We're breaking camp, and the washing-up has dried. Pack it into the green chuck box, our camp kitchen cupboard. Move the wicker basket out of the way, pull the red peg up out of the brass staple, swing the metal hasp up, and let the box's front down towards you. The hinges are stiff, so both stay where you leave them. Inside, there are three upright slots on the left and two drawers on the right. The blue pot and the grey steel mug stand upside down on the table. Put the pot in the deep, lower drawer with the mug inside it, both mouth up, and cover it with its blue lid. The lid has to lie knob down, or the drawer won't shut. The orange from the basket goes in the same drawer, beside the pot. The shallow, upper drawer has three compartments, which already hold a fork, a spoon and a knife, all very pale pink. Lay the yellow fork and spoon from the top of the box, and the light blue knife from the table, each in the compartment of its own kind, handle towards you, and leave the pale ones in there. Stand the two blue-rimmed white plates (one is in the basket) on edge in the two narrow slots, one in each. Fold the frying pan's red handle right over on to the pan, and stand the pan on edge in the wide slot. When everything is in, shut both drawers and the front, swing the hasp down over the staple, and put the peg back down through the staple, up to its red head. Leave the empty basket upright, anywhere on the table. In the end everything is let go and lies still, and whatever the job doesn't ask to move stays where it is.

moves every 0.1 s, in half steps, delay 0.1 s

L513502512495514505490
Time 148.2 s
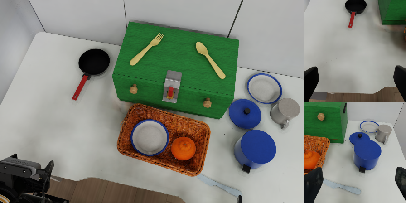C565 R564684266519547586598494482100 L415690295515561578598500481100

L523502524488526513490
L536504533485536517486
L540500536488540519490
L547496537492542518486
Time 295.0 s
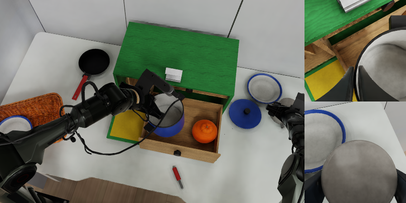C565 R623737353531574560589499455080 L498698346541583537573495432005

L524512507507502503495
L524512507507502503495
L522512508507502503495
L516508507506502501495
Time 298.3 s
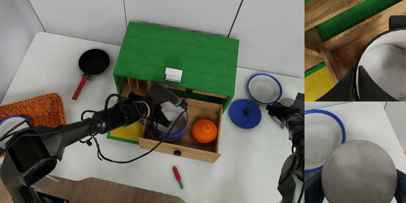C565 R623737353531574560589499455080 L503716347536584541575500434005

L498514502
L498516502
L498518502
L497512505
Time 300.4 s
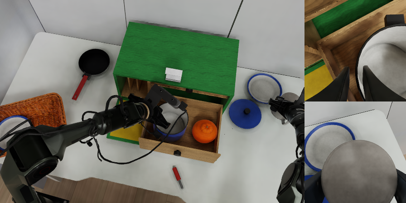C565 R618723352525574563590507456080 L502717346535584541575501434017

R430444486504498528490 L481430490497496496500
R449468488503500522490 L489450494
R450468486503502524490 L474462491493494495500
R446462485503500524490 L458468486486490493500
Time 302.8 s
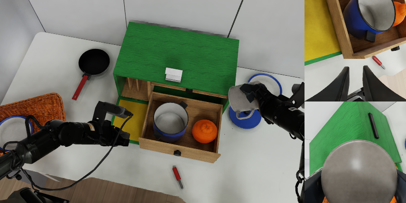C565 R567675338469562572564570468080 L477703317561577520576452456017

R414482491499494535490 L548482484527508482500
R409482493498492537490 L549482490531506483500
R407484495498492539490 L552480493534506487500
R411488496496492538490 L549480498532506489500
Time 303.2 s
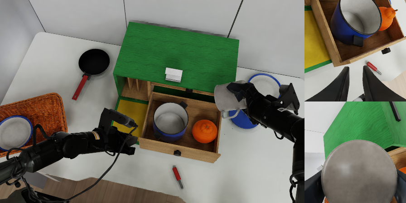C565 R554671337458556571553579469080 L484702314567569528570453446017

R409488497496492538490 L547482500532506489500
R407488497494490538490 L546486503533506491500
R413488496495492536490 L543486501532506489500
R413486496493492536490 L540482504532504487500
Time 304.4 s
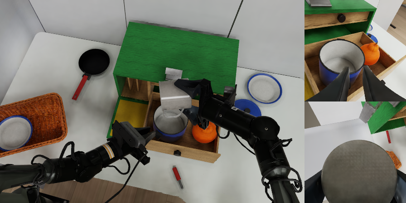C565 R514660332424529558511594468080 L496696319578534553562473426017

R455494499488498523490 L453478539510484478508
R478504505493500514490 L443478541506480478508
R496510509493502508490 L433478543502478481505
R500514508495502503490 L426464538499476476500
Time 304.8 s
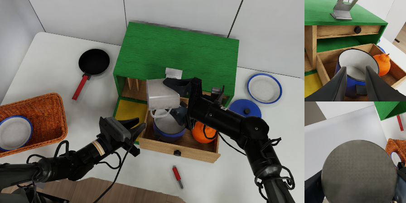C565 R507657331419522555502594465080 L487695326575524562566470431024

R500514508495502503490 L427452532496476472500
R500514508495502503490 L441454523497480476500
R499512506 L460440506496484470500
R499508504 L474426493493488465500
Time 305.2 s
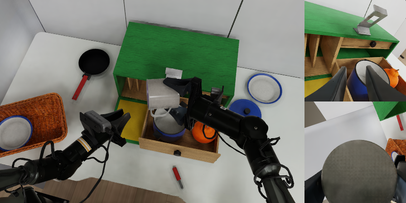C565 R507658332420522555500593463080 L476690331569517571570461441025

L494418481489496459500
L516418468487506460500
L526428468491510465500
L534424466491512467500
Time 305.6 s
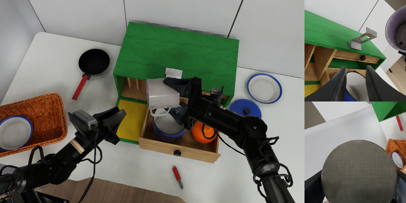C565 R507659332420522555500593463080 L475679328570507571563446444025

L539422463491516465500
L537426464491516469500
L537426464493516467500
L536428466491516467500
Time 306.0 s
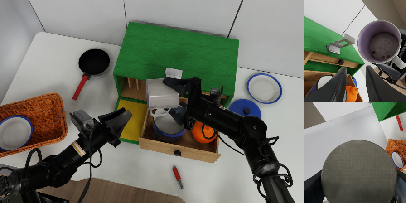C565 R507659332420522555500593463080 L481669323575498566549434443025

L533432471491514467500
L529434482493514465500
L524440489493512467500
L523448493493510469500
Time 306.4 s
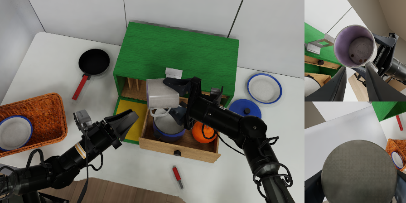C565 R507659332420522555500593463080 L486662319579490561534425444025

L522456495495510477500
L518464500495508478500
L517470505495508478500
L514472509495508478500
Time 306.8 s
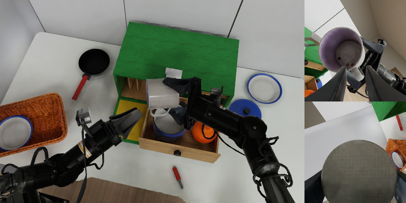C565 R507659332420522555500593463080 L489658318580484558522418446025

L513472512495508478500
L513472512495508478500
L510476508499506484500
L507478505501504487500
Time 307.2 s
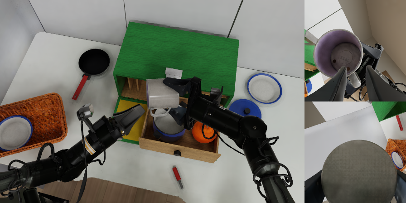C565 R507659332420522555500593463080 L490657321580479556513415450025

L504480501503502493500
L504480499503502493500
L502480500503502495500
L502480500
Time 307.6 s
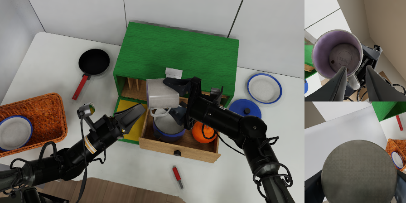C565 R507659332420522555500593463080 L491656321580477555510414450025

L502484500
L502490500
L500494500
hold
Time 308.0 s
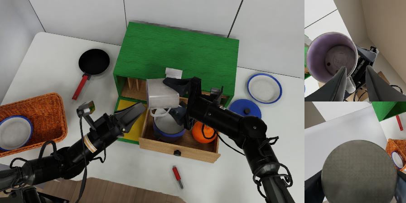C565 R507659332420522555500593463080 L491654321580475555508414449025

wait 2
L510494510501500496500
L518490519
L518492517
L520494516500500498500
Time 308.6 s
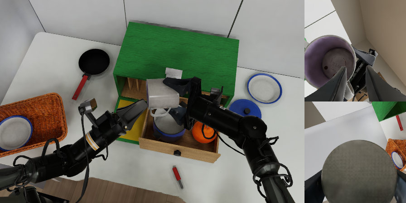C565 R507659332420522555500593463080 L493653323580473554507415448025

L519496514
L519496514500500498500
L512500510
L512500508
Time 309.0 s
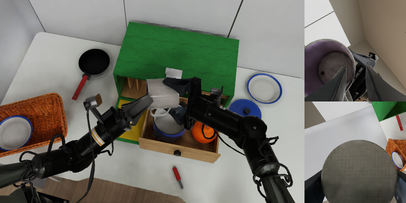C565 R507659332420522555500593463080 L496652325579472554506415448025

L512500510
L515498511
L515498511
L512502508
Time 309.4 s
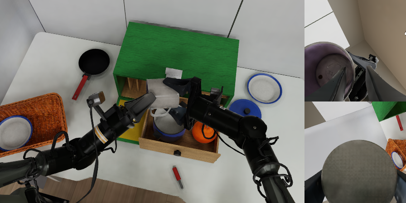C565 R507659332420522555500593463080 L498651326579471554505415448025

L507504505
L505508503
L504508501
L504508501
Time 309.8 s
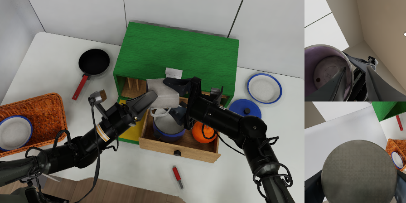C565 R507659332420522555500593463080 L498650327579471554504415448025

L504510501
L504510501
L502508500498500502474
L500504500500500502474
L500498498500502500488
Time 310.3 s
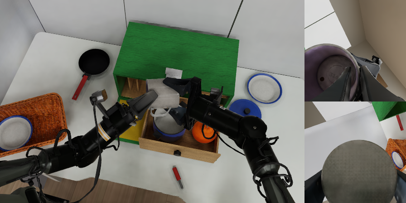C565 R507659332420522555499593462080 L499651328579473555507415448010

L499496496497502495493
L500496498494502493493
L500496498494502493493
L499496496495502495494
L499496496495502495493
L500496498495502495494
L500496498495502495494
L500496498495502495494
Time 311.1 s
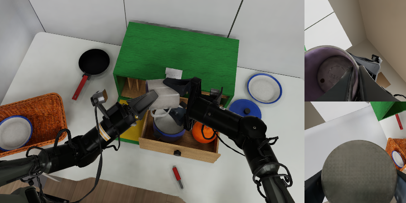C565 R507659332420522555499592461080 L499652328580473554509416446007

L500496498495502495494
L500498498495502497494
hold
hold
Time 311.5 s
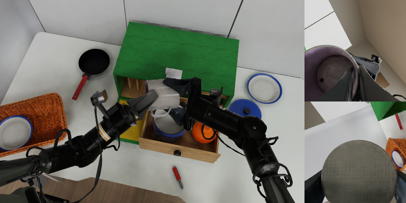C565 R507659332420522555499592461080 L499652328580473554507416447007

hold
hold
L498500502505498503493
L498500502505498503493
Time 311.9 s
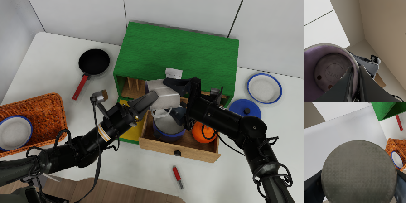C565 R507659332420522555500593463080 L499651327580473554505414450007

R502498500500502500521 L498500502505498503493
R502498500500502500521 L498500502505498503493
R500500500496502503514 L498500502507498505494
R499502496491500506500 L498500502512496508494
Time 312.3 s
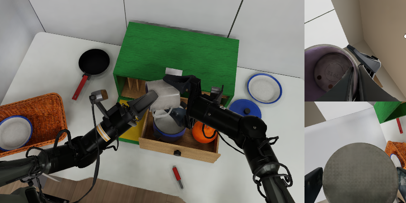C565 R507659333420522556502594466099 L499651327579472554502412453006

R522496479491500506500 L498502502512496508494
R546490464493500506500 L498502502509496506494
R563490450496502499500 L500500500507498505494
R568498443497504495500 L500500500
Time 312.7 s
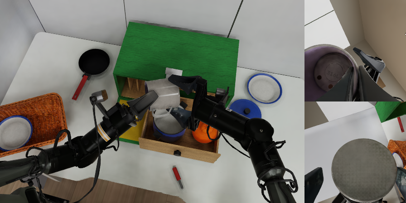C565 R511656330420521557500594465099 L499651327579473554505414450006

R551506452496502493500
R551514450498506488492
R556520445498510482492
R558522443498514480500
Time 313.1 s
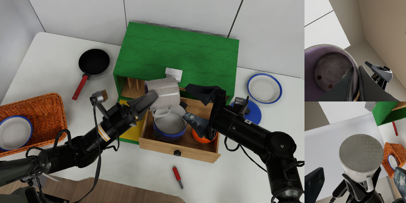C565 R521654323424524561504595468094 L499651327580472554505415448006

R558532443497516478493 L513516505499500513494
R559542443495518475493 L525532513495502526494
R551542450493516477500 L530536514496504529494
R552552456491518475492 L536544517495504534494
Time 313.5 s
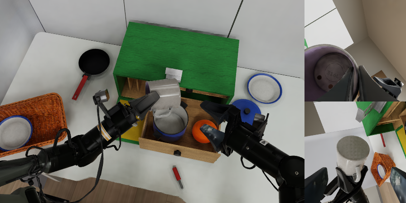C565 R531656314435532569514594469086 L500653328582478554511415449006

R555560458488520474493 L538548516494504538494
R546556466488518480500 L532540514494504532494
R550562475485520479493 L530542514495504536494
R556570482484520475493 L530544514496504538494
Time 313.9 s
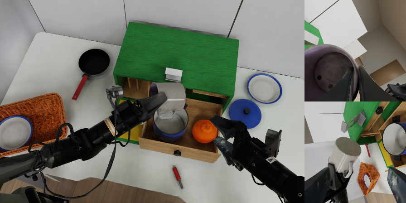C565 R538663308447542573524591465077 L505660330585495552525417450006

R549562488485518479500 L525536513494504532494
R553566501484518475492 L523540512495502534494
R558572512482516473493 L525542511495502536494
R552568514483514475500 L523538512494502532494
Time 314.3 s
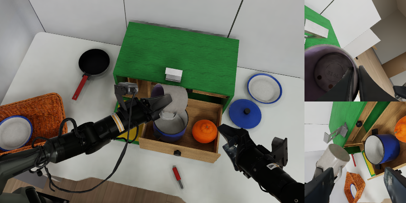C565 R545671306460553575534584458067 L509666332586512550539422451006

R546572525483510475492 L522542510494502532494
R542578536483508475492 L522542508495504534494
R541576540483506475500 L522542506495504534494
R537576548484502473493 L523542503495504534494
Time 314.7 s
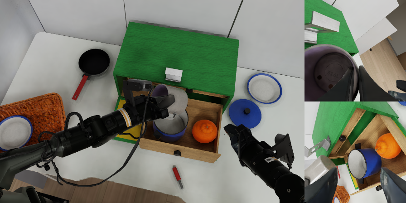C565 R553682312473565571545574450058 L512673335582531549554432451006

R530576553486498470493 L523544503492502532494
R526570556490496470500 L523544501492502532494
R523566561493496469500 L520544500495502534494
R521566563493494467500 L520542500495502536494
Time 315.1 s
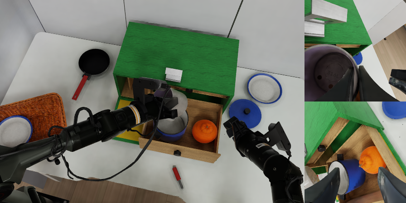C565 R556692319481572566556564447052 L514679336577544547564440452006

R520560557496494470500 L518536498495500534494
R531560553497492466491 L516534499495500536494
R543560550496492462491 L516534497498500539495
R538548537497494468495 L511528496499500533495
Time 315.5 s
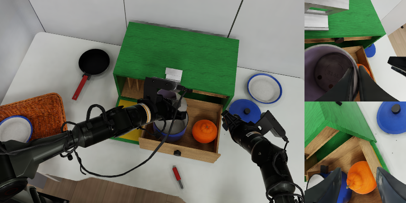C565 R559702328491577563569551448045 L517685337567559546574452452006

R552542526497494468500 L509526494499498535495
R565538519499494465500 L509522494500498537495
R561532516498496470500 L507518494501498533495
R568534514499494465500 L507522492502498538495
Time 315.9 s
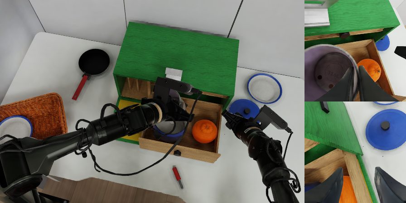C565 R566709332503578562579536451043 L519688337555570546582467453006

R575540515498490464500 L506526491503496544495
R569546526500482461500 L506532489504496550495
R554554534500476461500 L503534487505496552495
R538554537501470465500 L499526488502496536495
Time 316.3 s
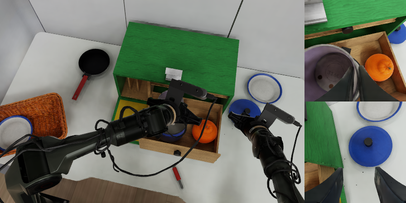C565 R577715335514577562588519457043 L521692336537579548587488453006

R528546537502472473500 L496514491500496520495
R522536534504476481500 L494504493500498508495
R515522523503484487500 L497498495
R514518518504486491500 L497498495
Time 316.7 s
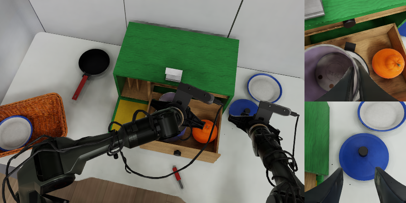C565 R581723341516574565596505472043 L521695336528582549588498453006

R513518514503486493500 L497498495
R515520513503486495500 L499498494
R513520512502488498500 L499500496
R510518510502490498500
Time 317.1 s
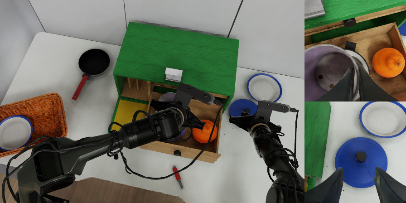C565 R583725342514572568598500479043 L521694335527583549589498454006

R510518510502490498500
R510520508502490498500
R508516507502492498500
R505512503
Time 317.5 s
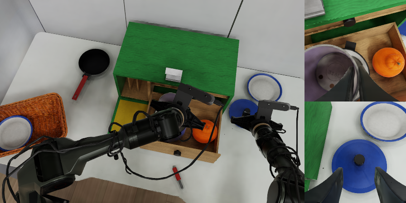C565 R585727344512571569599499484043 L521694335527583549589499454006

R502508500
R502506500
R502508500
R504508499
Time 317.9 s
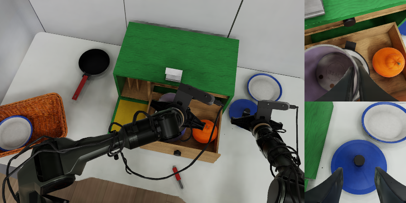C565 R585727344512571570599497486043 L521695335527583549589499454005

R504506499
R502504498
hold
hold
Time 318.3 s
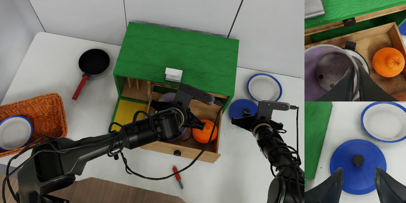C565 R585728344511571570599498486043 L521695335527583549589499454005

hold
R501518512 L504512501494498499495
R503534526 L509522504487498497495
R505540534 L507536505487496497495
R503536536 L505542505491498496495
R503530532 L505544505495498495495
